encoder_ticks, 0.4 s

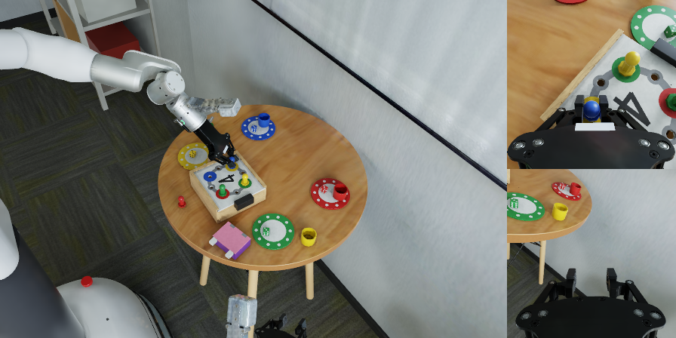R joints 47 81 -95 -87 46 -29 -5, 454 -400 112, 85 36 -39, 51 -76 41, 34. L joints -58 30 75 -66 -50 31 -17, 575 57 78, 42 -50 -76, -76 -65 0, 15. Camera 223 -614 911, 35 56 -75, 86 -51 2
2580,2971,971,1056,2574,1714,1988,34,1393,2386,2900,1301,1476,2404,1850,15

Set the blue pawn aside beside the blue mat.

2580,2971,971,1056,2574,1714,1988,34,1388,2390,2897,1292,1474,2414,1849,0
